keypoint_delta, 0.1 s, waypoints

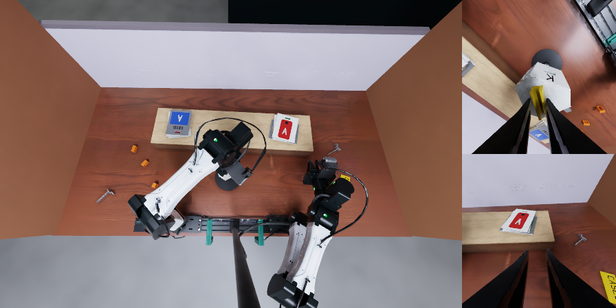R 348 703 217, 6 39 92, 100 1 -6, 27. L 0 663 195, 10 99 9, -72 14 -69, 20. Camera 896, 1 94 34, 100 -1 0

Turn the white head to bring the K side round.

R501489501495497502504496503 L491486493511499508501497505
